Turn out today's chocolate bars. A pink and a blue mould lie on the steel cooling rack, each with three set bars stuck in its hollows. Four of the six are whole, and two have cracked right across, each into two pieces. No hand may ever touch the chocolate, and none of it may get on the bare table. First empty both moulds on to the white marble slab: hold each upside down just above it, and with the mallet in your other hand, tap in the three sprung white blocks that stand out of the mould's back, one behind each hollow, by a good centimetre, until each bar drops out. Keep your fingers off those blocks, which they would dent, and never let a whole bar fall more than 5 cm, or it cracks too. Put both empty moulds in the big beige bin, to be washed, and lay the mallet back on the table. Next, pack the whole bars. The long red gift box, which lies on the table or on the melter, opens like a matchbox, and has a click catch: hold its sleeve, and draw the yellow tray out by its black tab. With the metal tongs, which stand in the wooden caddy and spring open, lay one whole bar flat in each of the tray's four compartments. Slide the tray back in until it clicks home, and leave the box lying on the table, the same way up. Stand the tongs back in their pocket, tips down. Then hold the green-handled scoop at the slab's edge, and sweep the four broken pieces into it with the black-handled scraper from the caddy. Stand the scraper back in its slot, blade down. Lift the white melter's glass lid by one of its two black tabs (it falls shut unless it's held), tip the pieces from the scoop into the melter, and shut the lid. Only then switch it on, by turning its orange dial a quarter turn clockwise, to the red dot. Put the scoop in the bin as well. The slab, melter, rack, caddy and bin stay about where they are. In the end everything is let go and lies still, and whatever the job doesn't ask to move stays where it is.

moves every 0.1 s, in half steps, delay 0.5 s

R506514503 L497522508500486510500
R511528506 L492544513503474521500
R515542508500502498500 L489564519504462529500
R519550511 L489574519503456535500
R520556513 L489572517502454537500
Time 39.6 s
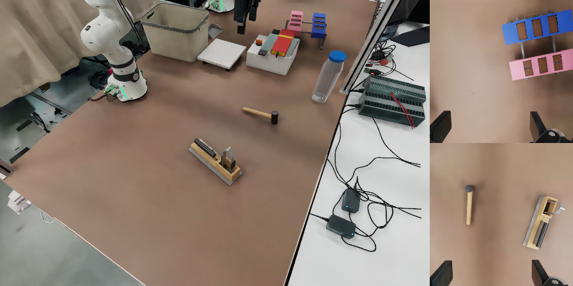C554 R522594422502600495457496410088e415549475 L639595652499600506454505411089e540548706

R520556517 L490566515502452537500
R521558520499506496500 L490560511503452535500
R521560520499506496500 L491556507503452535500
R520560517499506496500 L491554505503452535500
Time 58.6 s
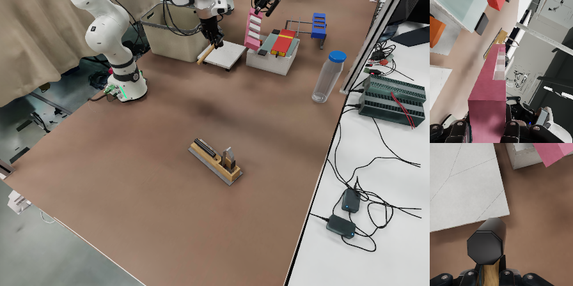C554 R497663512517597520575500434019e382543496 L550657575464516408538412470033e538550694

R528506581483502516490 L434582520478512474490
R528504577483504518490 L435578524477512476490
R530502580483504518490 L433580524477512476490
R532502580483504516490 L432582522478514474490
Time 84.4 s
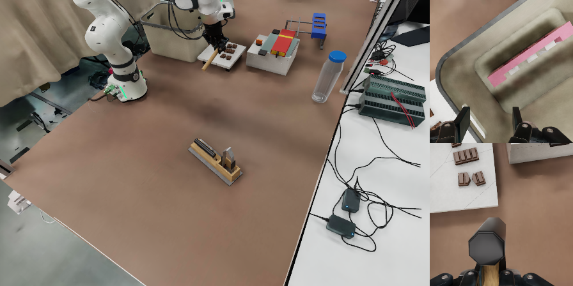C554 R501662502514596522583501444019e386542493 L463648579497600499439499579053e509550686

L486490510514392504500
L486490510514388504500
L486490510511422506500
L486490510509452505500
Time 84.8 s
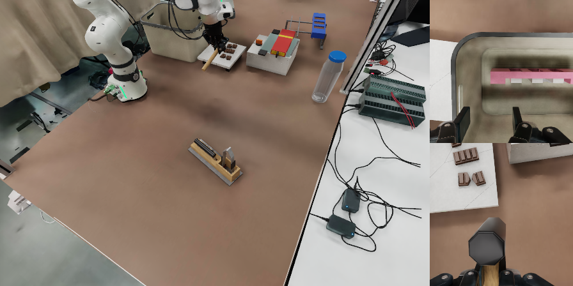C554 R501662502514596522583501444019e386542493 L463649579497600499405497530053e508550686

L486490510509478505500
L486490510507490505500
L486490510507496505500
L486490510507498505500
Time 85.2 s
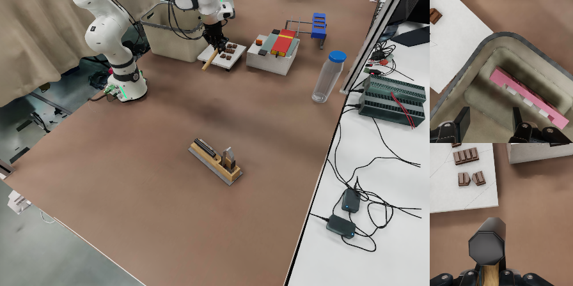C554 R501662502514596522583501444019e386542493 L462649579497600500404497471053e508550686

L489492508505500505500
L493494505
L498498502
hold
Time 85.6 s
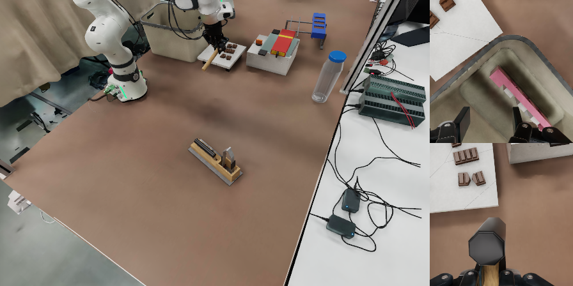C554 R501662502514596522583501444019e386542493 L462649579497600501410497457053e508550686

hold
hold
hold
hold
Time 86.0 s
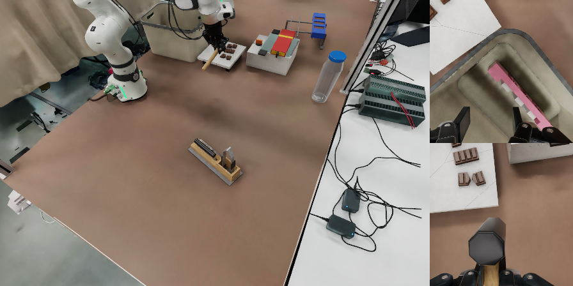C554 R501662502514596522583501444019e386542493 L460647580494600503411496455053e507550686

hold
L500502500504454499500
L500502500507406497500
L500502500509372495500
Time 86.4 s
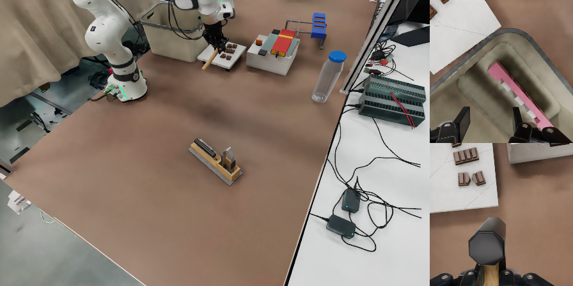C554 R501662502514596522583501444019e386542493 L460647580494600503410496456053e507550686

L498500500507394497500
L496500499509386495500
L525502508510410504512
L554504515510430512512
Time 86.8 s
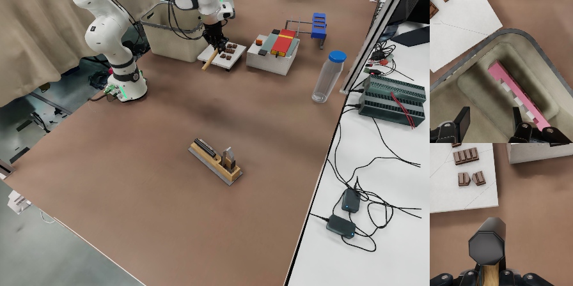C554 R501662502514596522583501444019e386542493 L460647580494600504415497448053e507550686

L582506521509452518509
L601508530507462519500
L604508536505466519500
L599508540505470519500
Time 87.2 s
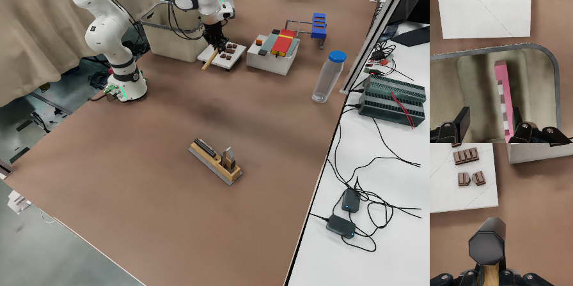C554 R501662502514596522583501444019e386542493 L460648579493600504454501411054e507550686

L572506534502478512500
L569508535502480512500
L571508537502478514500
L583508541503476519500
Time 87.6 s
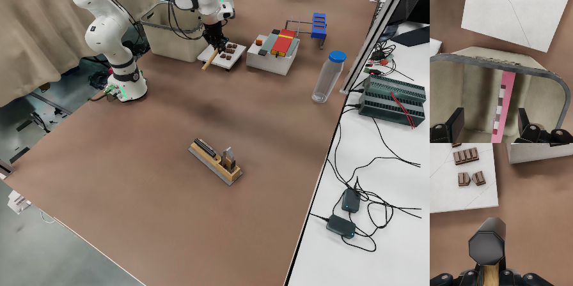C554 R501662502514596522583501444019e386542493 L470648580482598508479504402065e510549688

L568508533502482514500
L571508537504480515500
L572506542505480517500
L580506545507476519500
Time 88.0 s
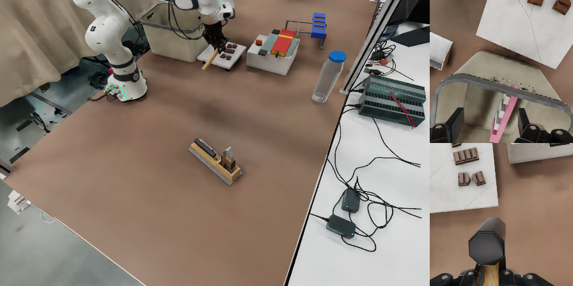C554 R501662502514596522583501444019e386542493 L482649584472596508490506401065e513547693

L590506548509474520500
L591506551509472522500
L585506552509474522500
L583506553509474522500
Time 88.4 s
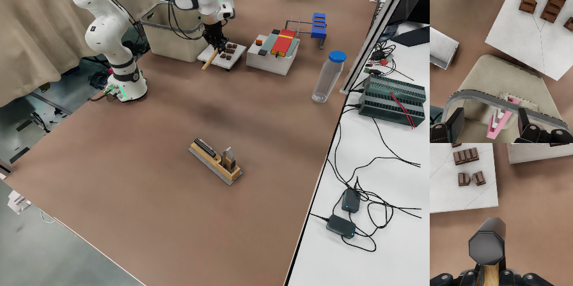C554 R501662502514596522583501444019e386542493 L493649587462592507500507400065e515546697

L583506553509472522500
L577506551509474522500
L579504553509472522500
L578504555508472524500
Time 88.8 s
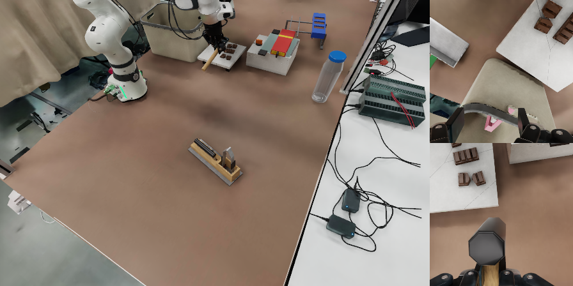C554 R501662502514596522583501444019e386542493 L506649592450587505512512401065e518545699

L573506552509474522500
L575508554508474524500
L575510552510472524500
L571512550510474524500
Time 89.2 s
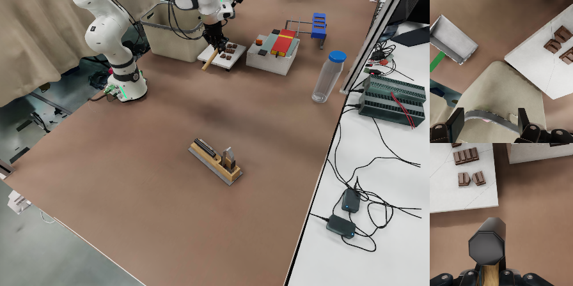C554 R501662502514596522583501444019e386542493 L519649598440580501523519404065e521545700

L573514550510474524500
L575516550512474524500
L570516545512474524500
L574516546512474524500
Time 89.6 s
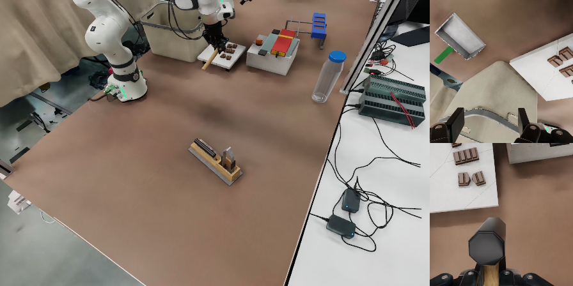C554 R501662502514596522583501444019e386542493 L531648605431572495533525409065e524545701

L578514545512474526500
L574514542510476524500
L578514543512474526500
L580516543512474526500
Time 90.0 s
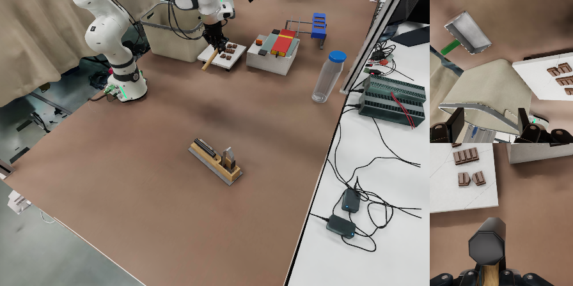C554 R501662502514596522583501444019e386542493 L543649612423563488541533415065e529546701

L577516540512476526500
L581518541514474526500
L583520541514474528500
L579520539514474526500
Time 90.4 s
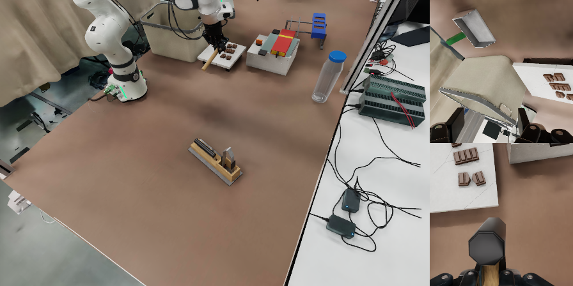C554 R501662502514596522583501444019e386542493 L554649619418554479547542423065e534547700

L581522539516474529500
L583522539518474529500
L581522539518476529500
L585524540516474529500
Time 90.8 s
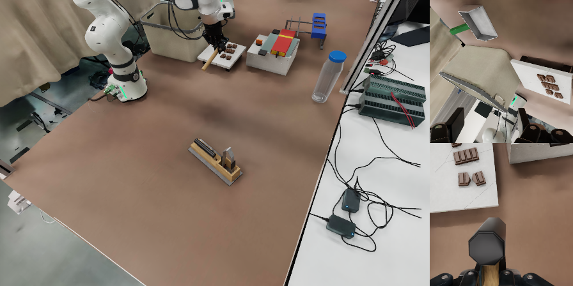C554 R501662502514596522583501444019e386542493 L565650626416544470551550430065e541550699

L587526540515474531500
L583528537516476529500
L585530538517476531500
L587532538517476531500
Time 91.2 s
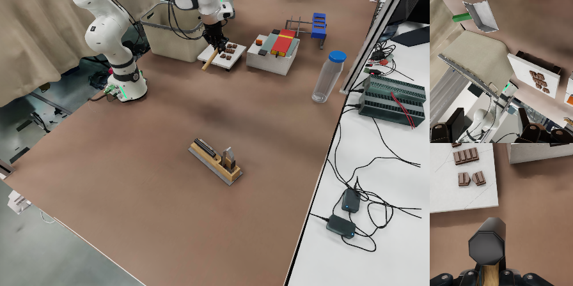C554 R501662502514596522583501444019e386542493 L577651632415535460553559439065e550554697

L587534536515476531500
L589536536515476533500
L591538537515476533500
L592540535515476533500
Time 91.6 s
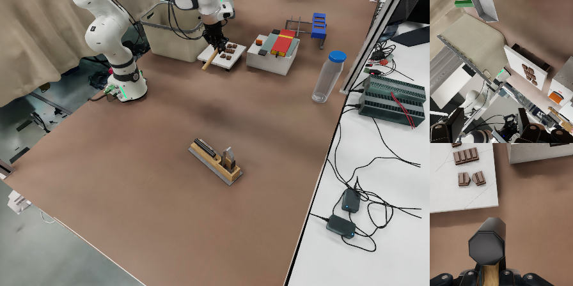C554 R501662502514596522583501444019e386542493 L589653638418526450553568449065e559559697

L592544533515476533500
L592544533515478533500
L594546531515478533500
L569538525512486526500
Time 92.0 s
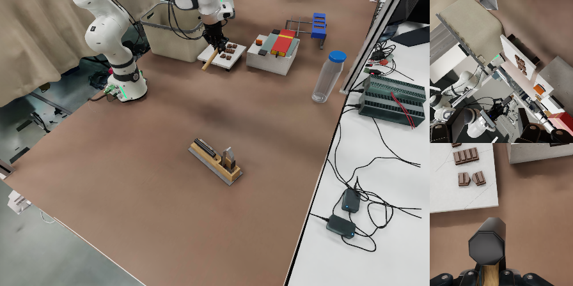C554 R501662502514596522583501444019e386542493 L602656643422518440550576459065e568566698

L568540521512486526500
L572542519512484528500
L584546519511480530500
L568542519510484526500
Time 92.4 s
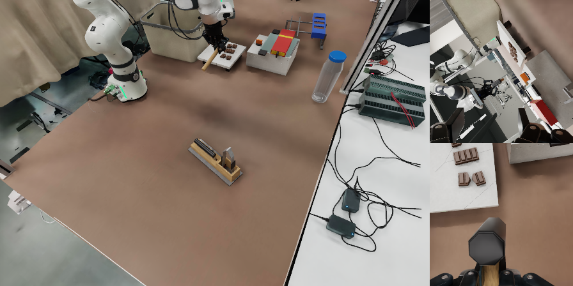C554 R501662502514596522583501444019e386542493 L615660647429512430545584469065e576575700

L570546519510484528500
L574548516510484528500
L585550513509480530500
L567544513508484526500
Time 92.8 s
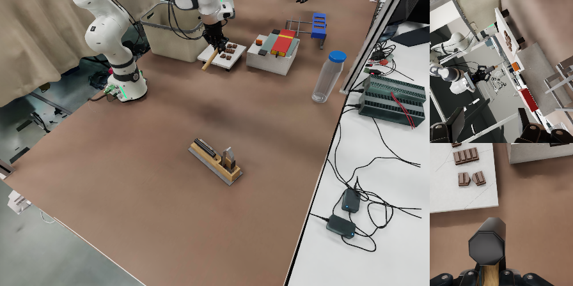C554 R501662502514596522583501444019e386542493 L626664650435508424539589476065e582583702

L569550511508484528500
L576554506508482528500
L587560501509480530500
L573556501508484526500
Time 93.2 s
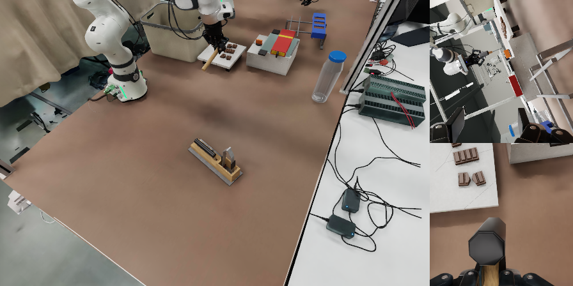C554 R501662502514596522583501444019e386542493 L637669652443505418533593482065e587590705

L575562498510482526500
L578562494510480526500
L578562490512480526500
L572558491510482524500
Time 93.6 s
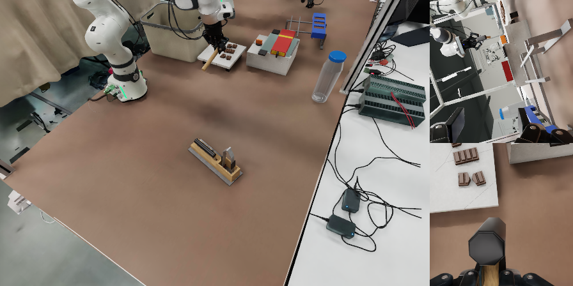C554 R501662502514596522583501444019e386542493 L647674653450501413525596487065e591599708

L554548494509486520500
L544542491507486519500
L538538488507484519500
L535536485507484519500
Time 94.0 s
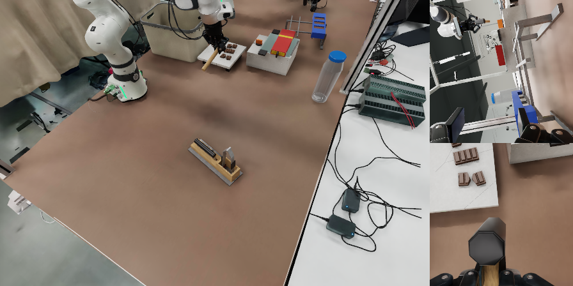C554 R501662502514596522583501444019e386542493 L657680652457499410517598491065e594607711

L531534485507486519500
L526532488507486517500
L524532490507488517500
L524532490507488517500
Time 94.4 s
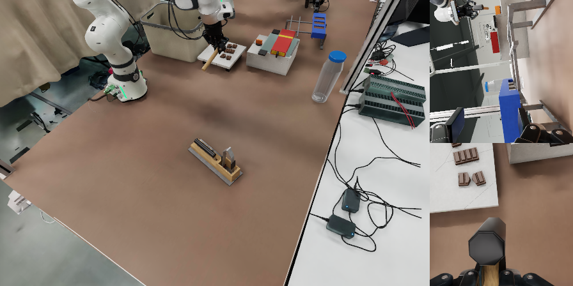C554 R501662502514596522583501444019e386542493 L663684651463498407511599494065e595613712

L522532489507488517500
L520530491508488515500
L515528494506490513500
L512526498506492513500
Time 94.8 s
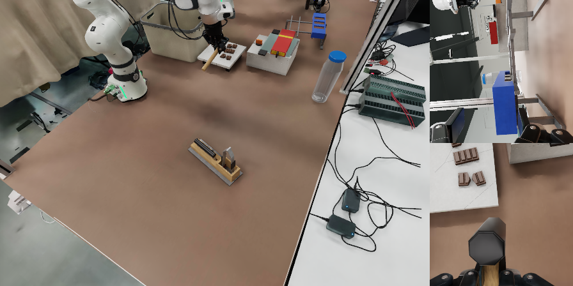C554 R501662502514596522583501444019e386542493 L666686648467498406507600495065e595614712

L510524500506492511500
L508524499506494511500
L508524499504494511500
L506520501503494509500
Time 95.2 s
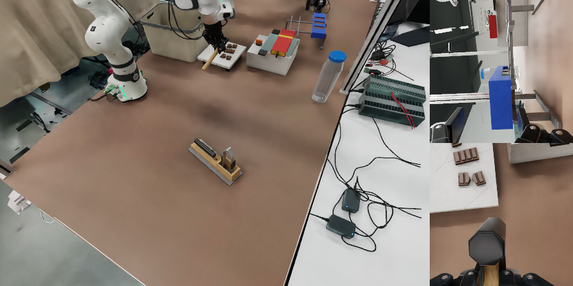C554 R501662502514596522583501444019e386542493 L668687647470498405504600497065e595615712

L504514503501496506500
L501506504
L501500504
L500496502
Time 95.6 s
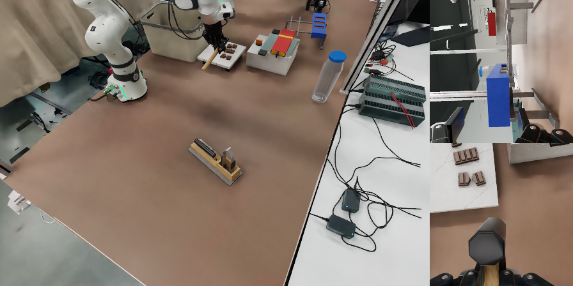C554 R501662502514596522583501444019e386542493 L669688646471499404503600498065e595615712

hold
hold
hold
hold
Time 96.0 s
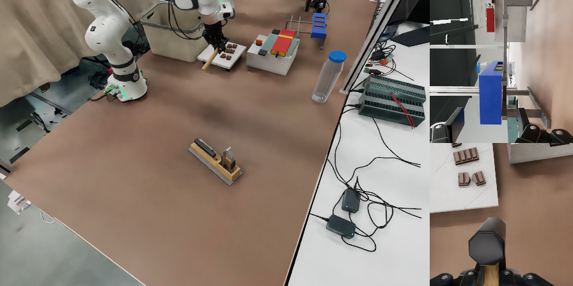C554 R501662502514596522583501444019e386542493 L669691646473499404499600499065e595616712

hold
L489496478
L482494457
L477496442502502500500
L472498435
L473498437
L476500444
L481500456
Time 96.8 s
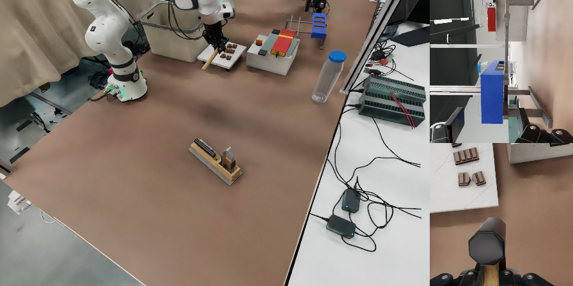C554 R501662502514596522583501444019e386542493 L669690645473498404499600498065e595616712

L485500465
L490498476
L493498483
L496498489
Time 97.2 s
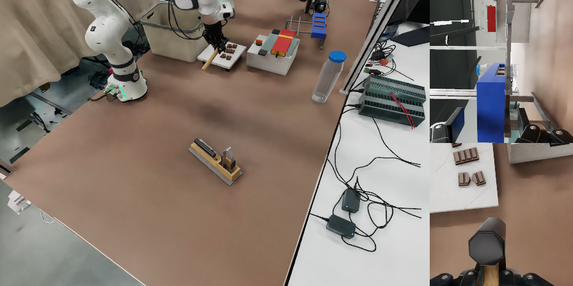C554 R501662502514596522583501444019e386542493 L666690636472498404498600499065e594613708

L497500493
L499500496499498496460
L501500496499498496460
L500500498499498496460
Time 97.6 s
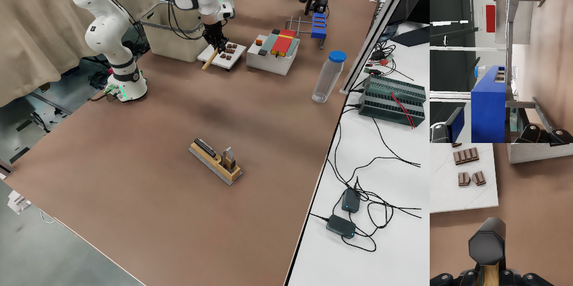C554 R501662502514596522583501444019e386542493 L664690630471499404497600500065e594612705

L500500498500498498460
L500500500500498498460
L500500500500500500468
L502500500500500500468
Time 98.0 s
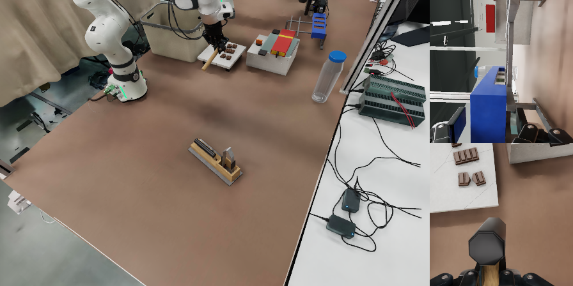C554 R501662502514596522583501444019e386542493 L663690629471499404498600499057e593611705

L502500500500500500468
hold
hold
hold
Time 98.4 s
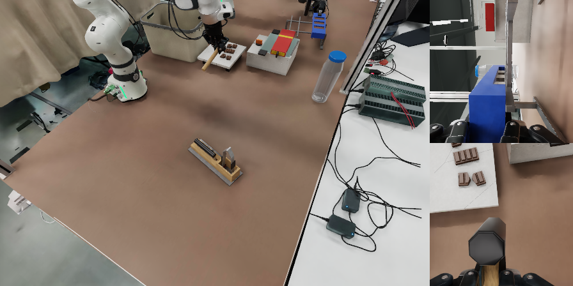C554 R501662502514596522583501444019e386542493 L663690629472499404499600499033e593610705

hold
L500480500
L500460500
L498430502501504494490
L493402503502506490490
L483388505504514476490
L470388511505520466490
L455398515507526459490
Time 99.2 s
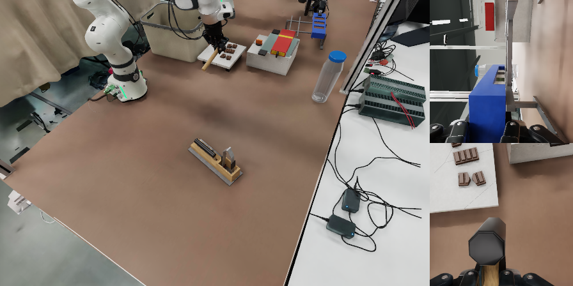C554 R501662502514596522583501444019e386542493 L664690629472499404499600499033e593609704

L447408518505528454490
L440418519505528454490
L436426520505530454490
L434430520505530454490
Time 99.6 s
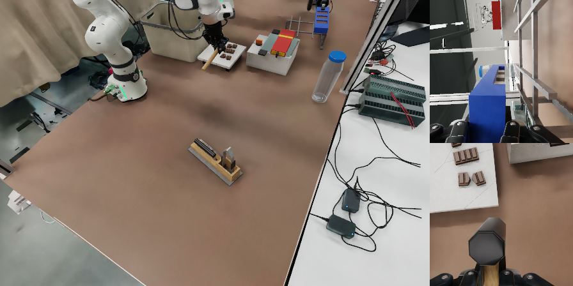C554 R501662502514596522583501444019e386542493 L665678629470503404507600500033e591602704

L434434518505528454490
L437436514505528454490
L437440512507528453490
L440444509508526451490
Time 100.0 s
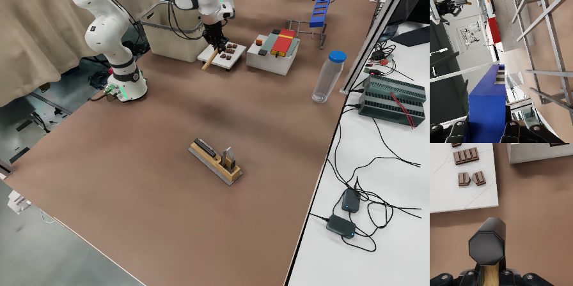C554 R501662502514596522583501444019e386542493 L661666630462515409531595502033e587590703

L442446509508526451490
L443448505508526451490
L443448505508526451490
L457464505505520466490
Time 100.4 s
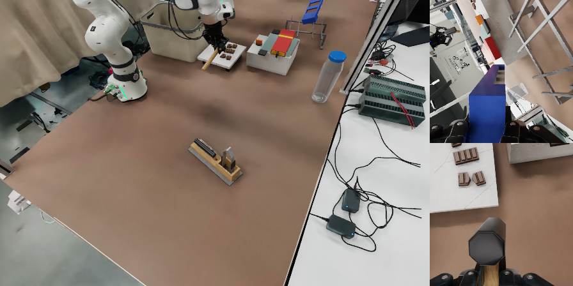C554 R501662502514596522583501444019e386542493 L654656631455527415553585499033e580579701

L469478507505512481490
L480492511504508490490
L490504513503504496490
L492506511
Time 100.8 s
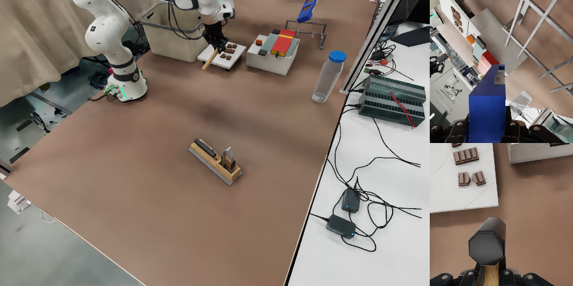C554 R501662502514596522583501444019e386542493 L647648631454542422572569494033e571569700

L495502509
L495498505
L497494504
L500494502
